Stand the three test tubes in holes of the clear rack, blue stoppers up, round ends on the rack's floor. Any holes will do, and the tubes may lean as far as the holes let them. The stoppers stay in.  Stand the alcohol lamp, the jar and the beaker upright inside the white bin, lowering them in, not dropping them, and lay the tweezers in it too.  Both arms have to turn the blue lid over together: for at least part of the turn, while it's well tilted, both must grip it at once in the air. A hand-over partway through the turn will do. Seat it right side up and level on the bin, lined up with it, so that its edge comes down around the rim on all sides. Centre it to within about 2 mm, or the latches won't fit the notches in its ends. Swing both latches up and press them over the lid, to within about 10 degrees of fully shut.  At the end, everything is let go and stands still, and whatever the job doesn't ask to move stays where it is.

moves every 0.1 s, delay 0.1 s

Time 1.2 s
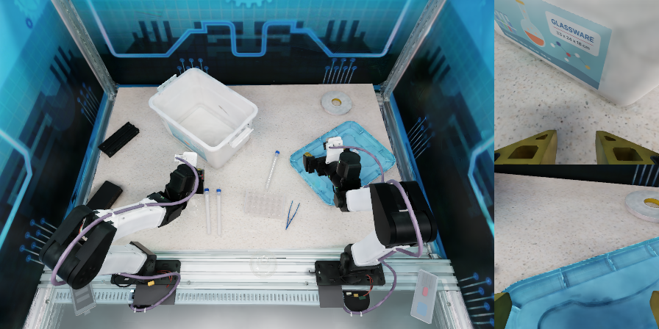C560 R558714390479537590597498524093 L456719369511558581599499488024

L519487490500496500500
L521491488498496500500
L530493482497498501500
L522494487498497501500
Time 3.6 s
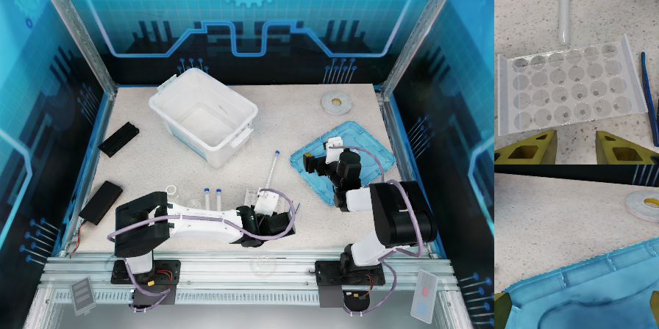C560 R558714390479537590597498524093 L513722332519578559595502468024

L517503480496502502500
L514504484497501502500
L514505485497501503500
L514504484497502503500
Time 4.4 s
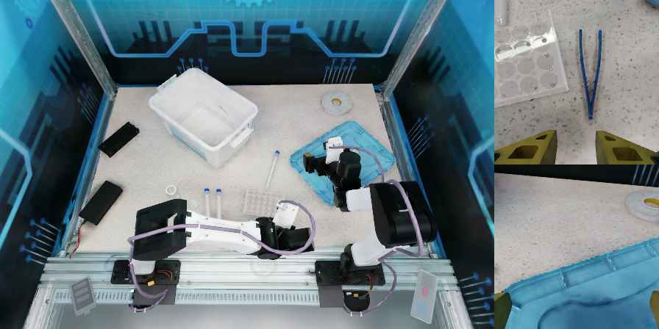C560 R558714390479537590597498524093 L524724324524580554593497463024

L504507498499500503500
L505507499499500503500
L506506499
L505504499
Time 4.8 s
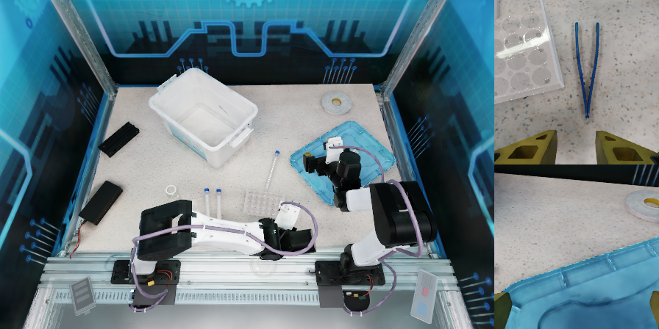C560 R558714390479537590597498524093 L525726323523582553593498462024

L503502500
hold
hold
hold
hold
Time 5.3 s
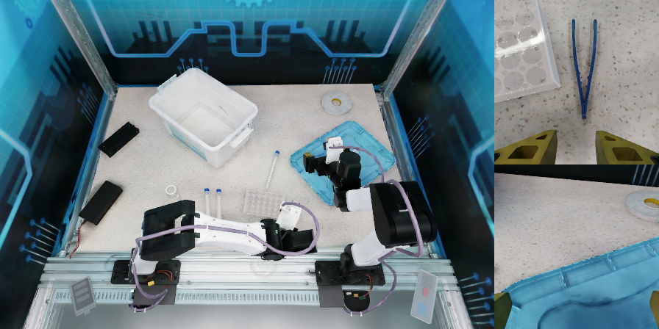C560 R558714390479537590597498524093 L525727323523582553593498462024

hold
L497501500
L497501500
L497501500
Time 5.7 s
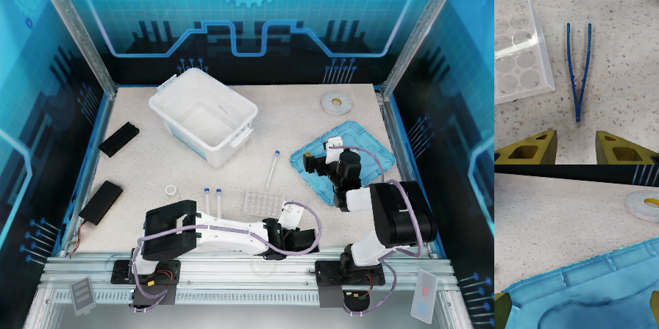C560 R558714390479537590597498524093 L526727323523582553593499462024

hold
hold
hold
hold
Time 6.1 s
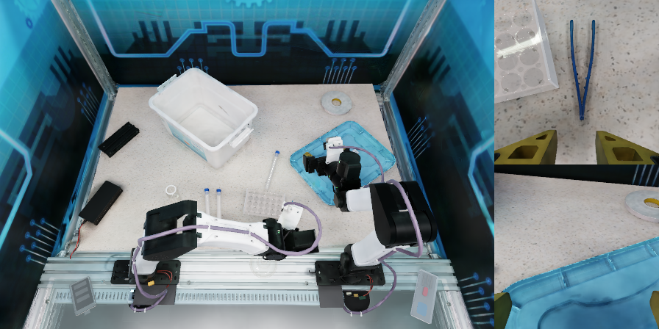C560 R558714390479537590597498524093 L526727323522582553593500462024

L504507505500501499500
L506513509
L507516511
L508516511
L509512512500502498500
L509510512500502497500
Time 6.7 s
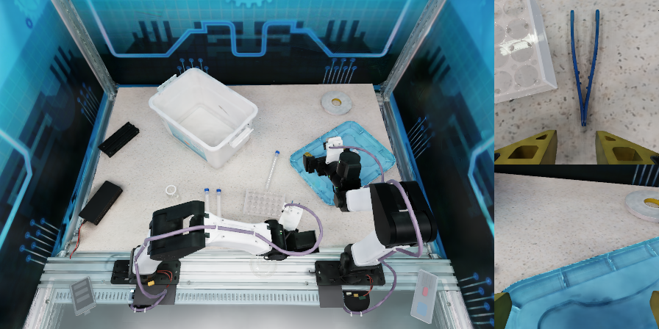C560 R558714390479537590597498524093 L526732325520583553593502463024

L508509510500502497500
L507509509499502497500
L506510508499502498500
L506511508
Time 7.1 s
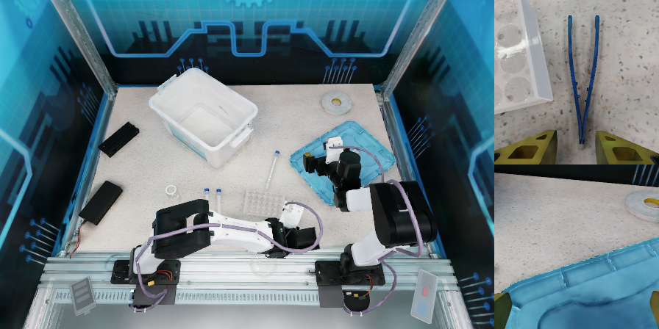C560 R558714390479537590597498524093 L527734327521582553593501463024

L505510507
L504507505499502498500
L505503504499502498500
L504502504499502498500
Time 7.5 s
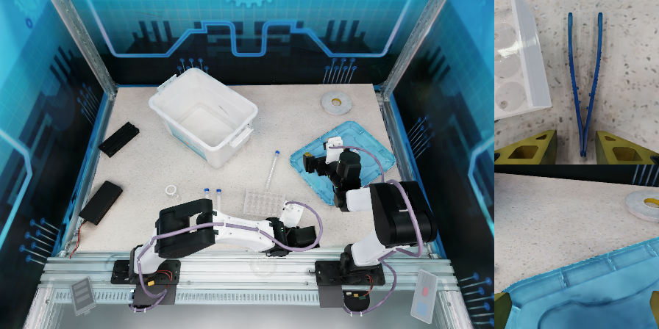C560 R558714390479537590597498524093 L528736328520582553593501463024

L504503504499502498500
L504503504499502498500
L502503503
L500503501
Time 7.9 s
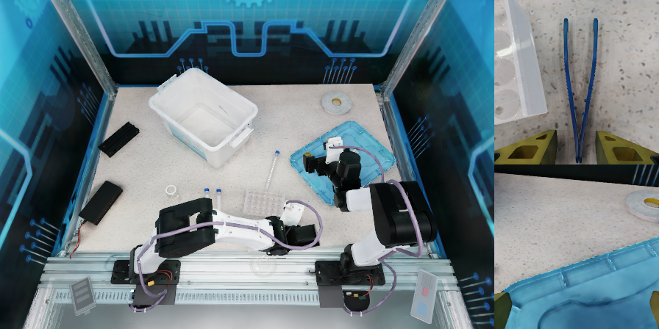C560 R558714390479537590597498524093 L529736329522582553593499462024

L498504499
L497504499
L498502499
hold
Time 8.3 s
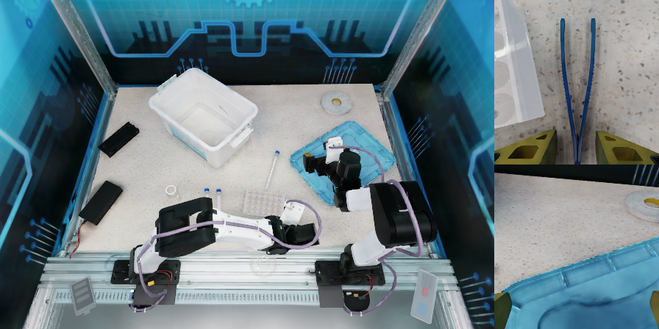C560 R558714390479537590597498524093 L529737329523582552592499461024

hold
hold
L499500500500500500476
L499500500500500500476
L499500500500500500492
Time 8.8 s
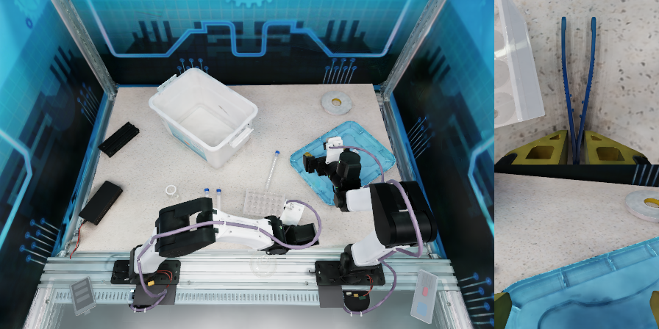C560 R558714390479537590597498524093 L529737329523582552592499461005

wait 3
L499490500
L498480500
L499473500
L500466500
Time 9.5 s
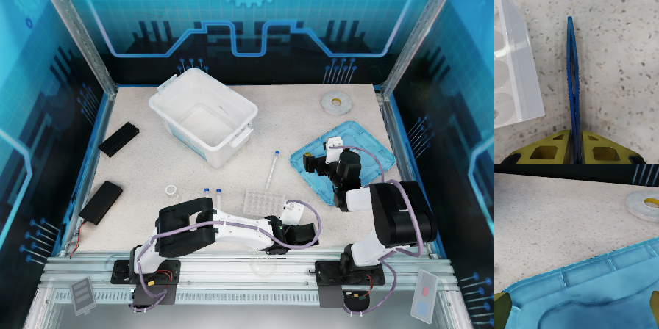C560 R558714390479537590597498524093 L529737329523582552592499461005

L501466500
L504467501
L505469501501500496496
L507471501501500496496
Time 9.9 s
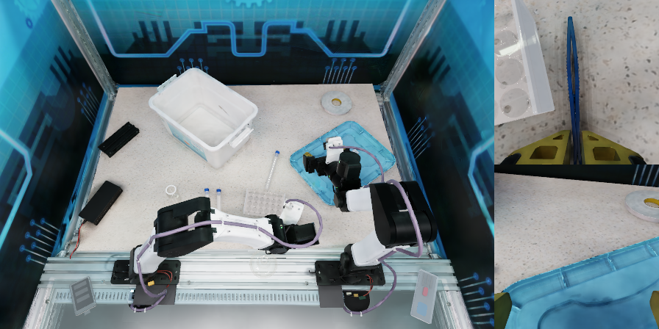C560 R558714390479537590597498524093 L527735329520583552592502461005

L507472501501500496496
L507472501501500495496
L507475501501500495496
L504483501501500497496
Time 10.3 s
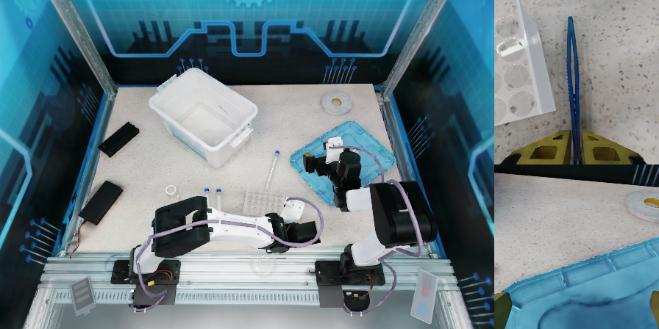C560 R558714390479537590597498524093 L528730329522583552592500461005

L502494500
L499503500
L498505500
L498505500
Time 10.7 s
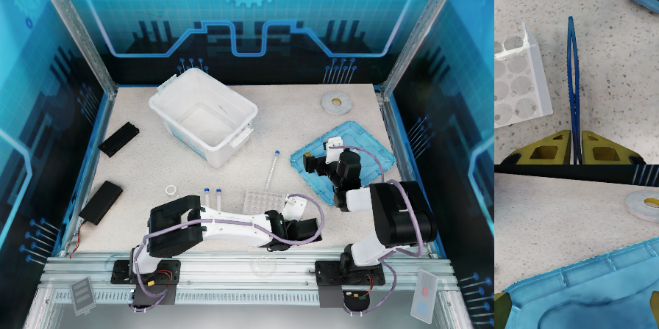C560 R558714390479537590597498524093 L529727329523582552592499461005

L499504500
L499504500
L500504500
L500504500
L499504500
L499504501
L499504501
L499504500
L500504500
L499504500
L499503501
L499503501
L500503500
L496486502499499502496
L492469504499498503496
L488453516498494503496
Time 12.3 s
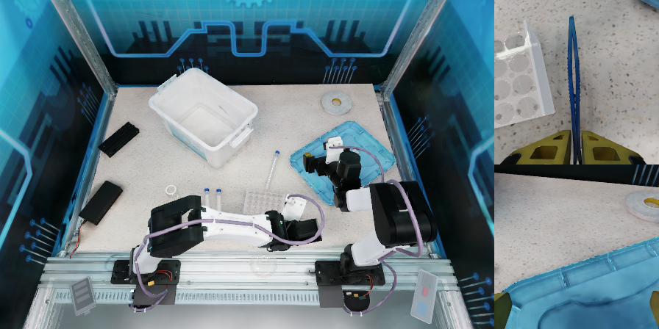C560 R558714390479537590597498524093 L528727329521583552592501461005

L485441528497491500496
L478437540496488498496
L473435544495487496496
L470434541494489493496
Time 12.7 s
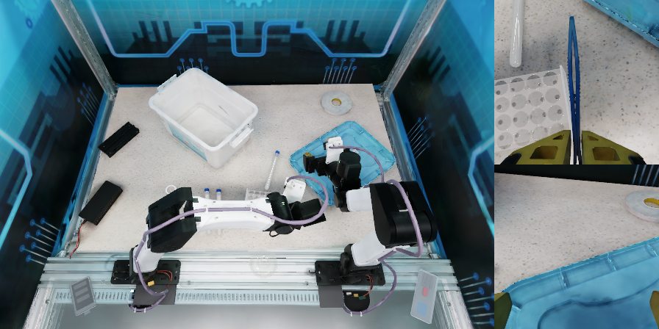C560 R558714390479537590597498524093 L525714342514583554596502472005

L471434538494491491496
L470435536495493490496
L470435536497495489496
L468438537499495489496
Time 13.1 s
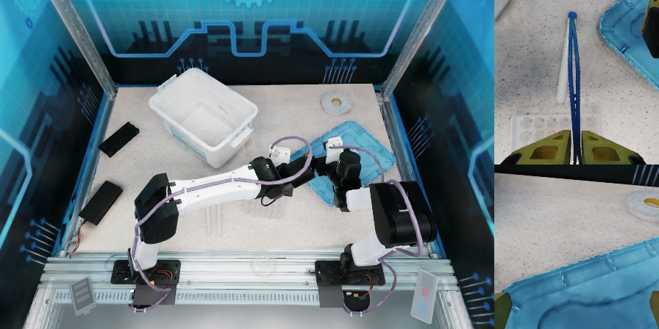C560 R558714390479537590597498524093 L516699358512584553599495486005

L465441537501495490496
L468448533502496491496
L471455529502496493496
L474460525502497494496
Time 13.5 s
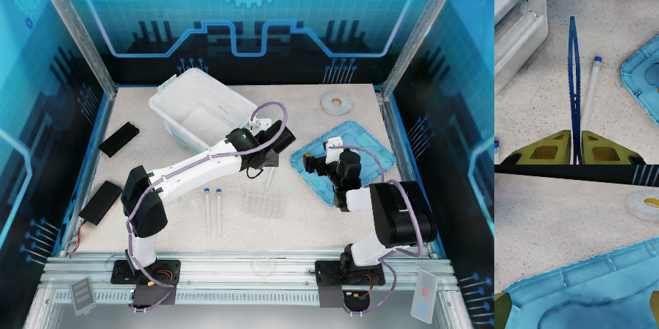C560 R558714390479537590597498524093 L505689373511582556599490495005

L483466514502499494496
L482471515501498494496
L478475517500496495496
L474474524500494494496
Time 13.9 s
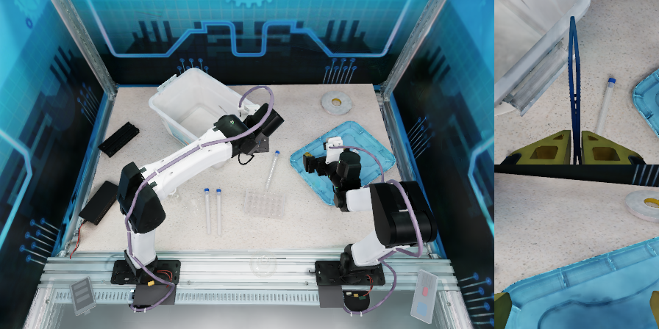C560 R558714390479537590597498524093 L499686380508581558599490500005

L470479529499491494496
L471488528497490494496
L474498526495490495496
L477509525494491495496
